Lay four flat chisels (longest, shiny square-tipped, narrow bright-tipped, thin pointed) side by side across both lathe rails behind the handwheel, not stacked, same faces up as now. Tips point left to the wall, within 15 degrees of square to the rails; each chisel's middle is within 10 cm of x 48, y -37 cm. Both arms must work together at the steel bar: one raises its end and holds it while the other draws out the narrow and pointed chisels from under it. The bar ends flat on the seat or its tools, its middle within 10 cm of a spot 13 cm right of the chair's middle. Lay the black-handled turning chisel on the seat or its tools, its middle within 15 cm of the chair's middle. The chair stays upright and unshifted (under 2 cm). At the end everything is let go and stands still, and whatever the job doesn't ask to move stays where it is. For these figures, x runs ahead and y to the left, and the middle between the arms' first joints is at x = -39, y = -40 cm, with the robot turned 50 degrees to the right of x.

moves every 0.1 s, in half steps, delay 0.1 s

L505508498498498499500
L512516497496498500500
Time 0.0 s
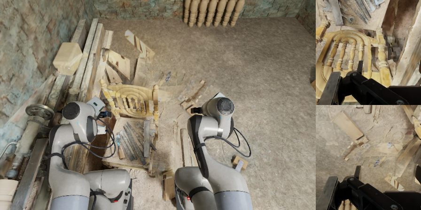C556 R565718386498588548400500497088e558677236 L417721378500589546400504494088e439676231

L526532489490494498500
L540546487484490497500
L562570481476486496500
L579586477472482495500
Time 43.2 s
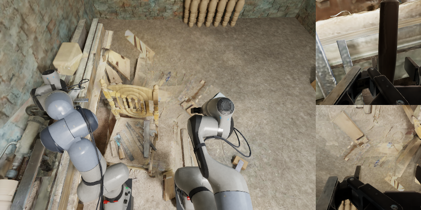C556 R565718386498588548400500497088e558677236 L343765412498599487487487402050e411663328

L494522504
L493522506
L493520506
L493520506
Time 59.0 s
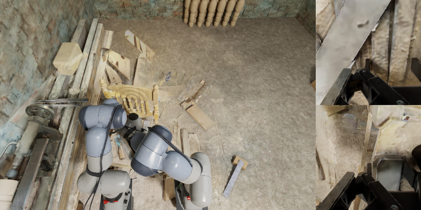C556 R479839359498598521400499497056e495678312 L458842393499600496420497440068e436677351

hold
hold
hold
hold
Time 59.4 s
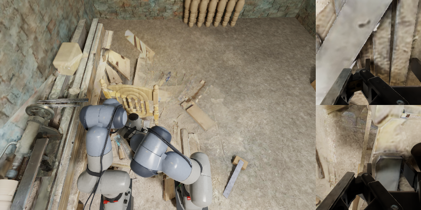C556 R479839359498598522400499497056e495678312 L458843394499600496420497440068e437678352

hold
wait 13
R500498500500500500460
R500498500500500500460
R500498500500500500460
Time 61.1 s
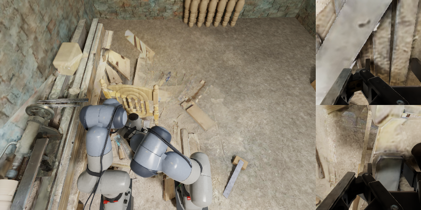C556 R479839360498598522400499497049e495678312 L458843394499600496420497440068e437678352

R503500499500500500460
R503500499500500500460
R503500499500500500460
hold
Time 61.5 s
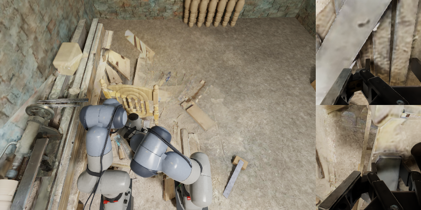C556 R479839360498598522400499497043e495678312 L458842394499600496420497440068e437678352

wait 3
R503492499
R502486501
R502468501
R502452501
R502430505 L502498496498500499460
R501412507 L502498496498500499460
R501402509 L501498498498500499460
R501400509 L501500498498500499460
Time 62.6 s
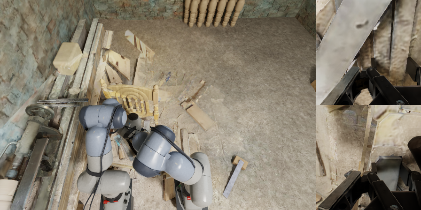C556 R479834361499597522400500497043e500673311 L458842394499600496420497440051e436677351

R502412505 L503502499500502500460
R501422503 L504502502500502500460
R501440498 L504502502500502500460
R500454496
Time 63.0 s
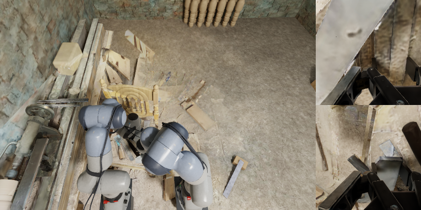C556 R479824363499597523400500497042e510665311 L457842393499600496420497440050e436677351

R499466491
R500474489
R500480489
R500480489
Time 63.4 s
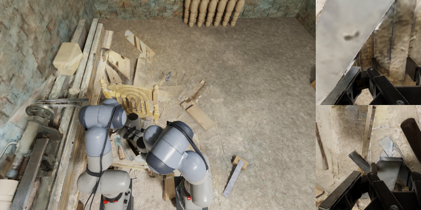C556 R479821364499597523400500498042e513663311 L458842393499600496420497440050e436677351

R500480489
R500480489
R498482488
R498484490
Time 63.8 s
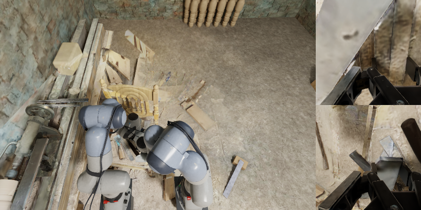C556 R479820364499597523400500498042e514662310 L458842393499600496420497440050e436677351

R495490491
R493494495
R494498499
R494502504
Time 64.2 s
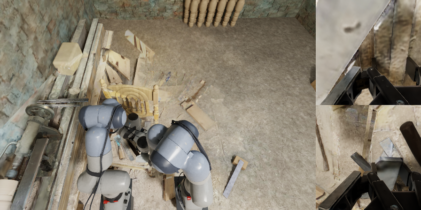C556 R480818362499598521400499498042e518660310 L458842393499600496420497440050e436677351

R493502506
R493502506
R493502506 L501494503
R493502506 L501486503
R493502506 L501466503
R493502506 L501444503
R493502506 L490424502
